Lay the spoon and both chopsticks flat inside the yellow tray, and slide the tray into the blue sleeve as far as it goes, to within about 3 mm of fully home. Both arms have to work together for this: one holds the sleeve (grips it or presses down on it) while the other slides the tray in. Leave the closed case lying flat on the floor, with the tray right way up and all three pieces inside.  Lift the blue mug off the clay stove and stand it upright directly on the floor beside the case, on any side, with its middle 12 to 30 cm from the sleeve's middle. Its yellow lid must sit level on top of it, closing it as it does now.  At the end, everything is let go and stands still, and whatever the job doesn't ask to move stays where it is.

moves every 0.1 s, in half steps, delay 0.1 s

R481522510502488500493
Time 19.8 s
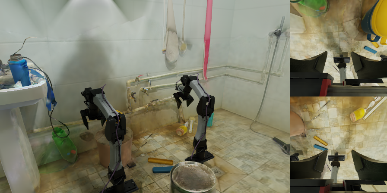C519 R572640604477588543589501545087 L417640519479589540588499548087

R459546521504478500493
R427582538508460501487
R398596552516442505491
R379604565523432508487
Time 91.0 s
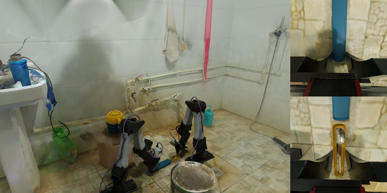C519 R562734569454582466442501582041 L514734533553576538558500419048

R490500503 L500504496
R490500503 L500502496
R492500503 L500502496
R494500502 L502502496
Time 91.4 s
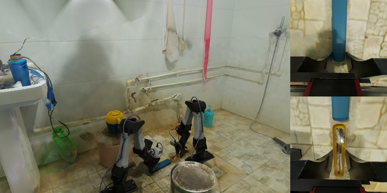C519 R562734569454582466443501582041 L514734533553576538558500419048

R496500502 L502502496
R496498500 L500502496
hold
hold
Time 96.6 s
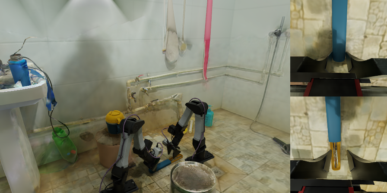C519 R546728564448581472446494584051 L514734532553576538558500419047

R640488549489516491483
R629516538489510493474
R617542531488504495484
R576562502488496495483
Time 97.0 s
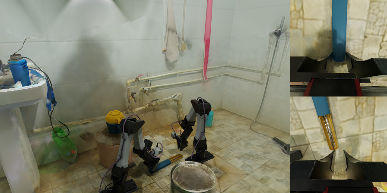C519 R566725580444581483463494593022 L514734532553576538558500419047

R541568485490490495492
R495548464494486494495
R471530456498490496500
R449518438498492496500
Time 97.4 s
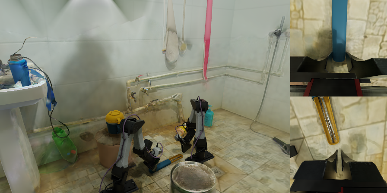C519 R571733581445581480462497592009 L514734532553576538558500419047

R440512428494500496500
R433504435496506498500
R429502441496510498500
R427502441496512500500
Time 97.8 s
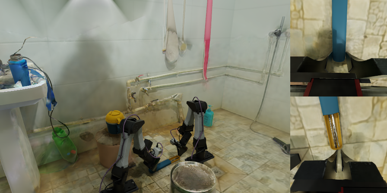C519 R561735571448582476455498589009 L514734532553576538558500419047

R427502441494514500500
R432502447494516500500
R438502453496516500500
R451502466498516500500
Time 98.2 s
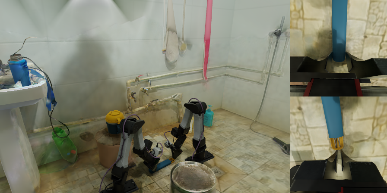C519 R549735561448581474454499589009 L514734532553576538558500419047

R464502475500516498500
R473504482500516498500
R477504482502512498500
R483504485502510500500
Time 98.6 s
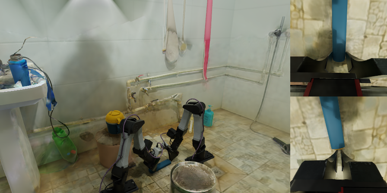C519 R543735557449582476458500591009 L514734532553576538558500419047

R483500487498506504500
R483496487497502508500
R481496487497500510500
R481496487497498510500
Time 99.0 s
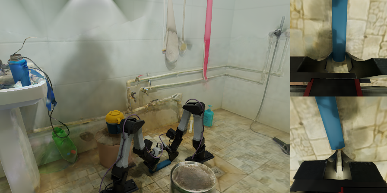C519 R543736557451585479461501592009 L514734532553576538558500419047

R481494487497498510500
R481494487497496510500
R481494487497496512500
R481494487497496512500
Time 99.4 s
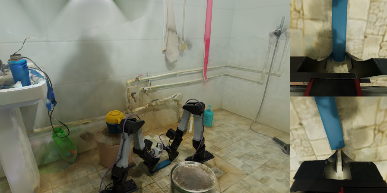C519 R544736557451585480463501593009 L514734532553576538558500419047

R483494487497496512500
R483494487497494510500
R481494487497494510500
R483494487497494510500
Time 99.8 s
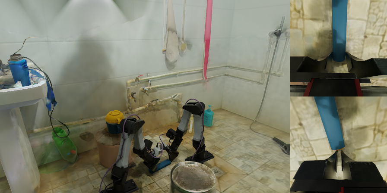C519 R543736557451585480463500593009 L514734532553576538558500419047

R496482498497494510500 L502500502
R511470507497496510500 L502496502
R528442524497494510519 L500488502500502502521
R543420537496494506519 L500480502500502502521
R565406541496494496538 L500454502500502500520
R579400534493492490526 L518410521511502491500
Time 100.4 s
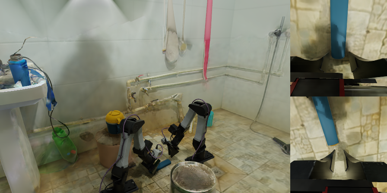C519 R544723566441579483464493593037 L510737528547582533560498420067

R587426509489490485531 L517362533519492485500
R591454487487490483516 L518322549528482478500
R572484466485488483510 L502294558536462471500
R552496466485490485500 L486284557540446469500
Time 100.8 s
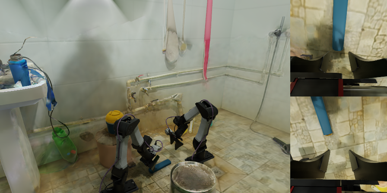C519 R551713571442580484464493593067 L508724527545582536564498424067

R532496475491492489500 L468284555542432469495
R525494486493496490500 L456288550542426469495
R521496490495498492500 L443298542544424471493
R521496492495498492500 L433306537546422472500
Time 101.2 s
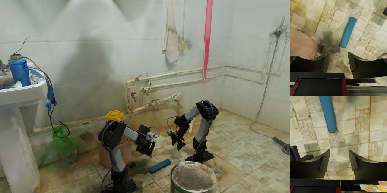C519 R554713568444580478460497592068 L500696531533571562587502451062

R518496495497500492500 L418320524548422478494
R515498493498500494500 L407330517551422480500
R512502495498500494500 L396340508555420484493
R510504497 L390346500557422486495
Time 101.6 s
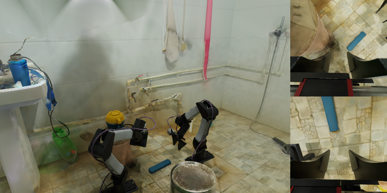C519 R555712568445581477460499591068 L486681531509562578599506484056

R506504502 L381354493559422489495
R504502502 L377358487560422491500
R502502502 L393372490556434494500
L413384493552446492500
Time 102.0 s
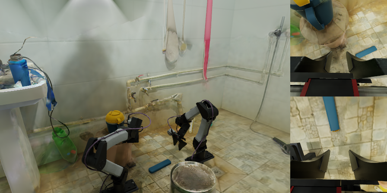C519 R556712567447581477460500591068 L468669528476548584597510522051

L446404500543464491500
L472416506537480487500
L491424513535490485500
L499424514533496483500
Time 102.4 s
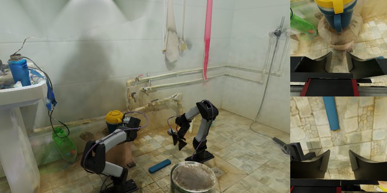C519 R556712568447582477460500591068 L459666526459541582591513539051

L503426516533498481500
L505426516533498481500
L507436515531498484500
L509454517523500488500
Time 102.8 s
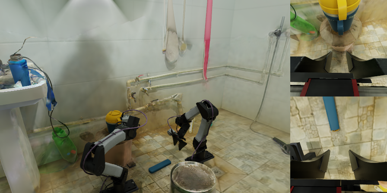C519 R556712568447582477460500591068 L458661526459537583591508541051

L509472517517500491500
L509480515514502493500
L507484512510502495500
L505490508506502498500
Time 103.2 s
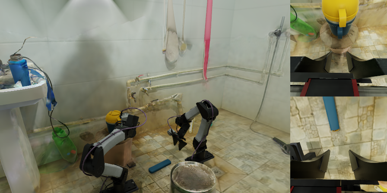C519 R556712568447582477460500591068 L458657527460533586591502542051

L504496504
L502500500
hold
L500504498
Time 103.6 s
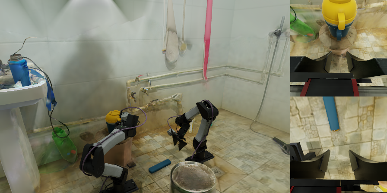C519 R556712568447582477460500591068 L459655528460531586591499542051

L500504498
L502504498
L502504500
L502504500
L500504500
L502504500
L491510519
L483516539
L471520562500498500500
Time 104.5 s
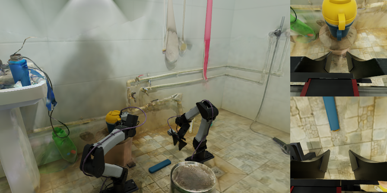C519 R556712568447582477460500591068 L457655529460531586590499543051

L474530582
L482532584496508500500
L490522575500510498500
L495510563504512498500
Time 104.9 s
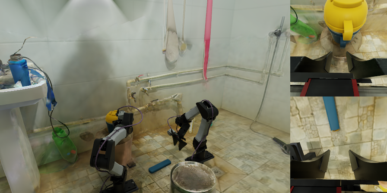C519 R556712568447582477460500591068 L451659539455533583588502547051

L496500556508510497500
L499496540508508497500
L504496528506506498500
L507492517506506498500
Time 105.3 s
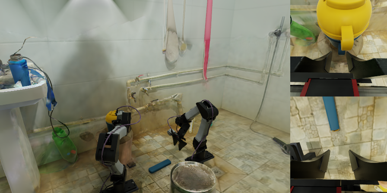C519 R556712568447582477460500591068 L449661545457534584589502545051

L505494514504504500500
L503494512
L503496510
L503496508
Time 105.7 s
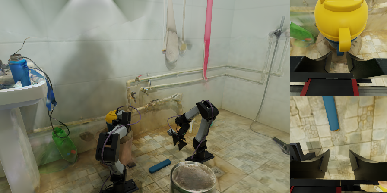C519 R556712568447582477460499591068 L449661546459533585590501543051

L500494506
L500496504
hold
hold
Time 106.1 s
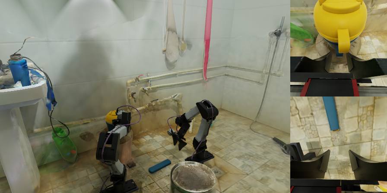C519 R556712568447582477460499591068 L450660547459532585590501543051

hold
L500498500500500500460
L500498500500500500460
L500500498500500500464
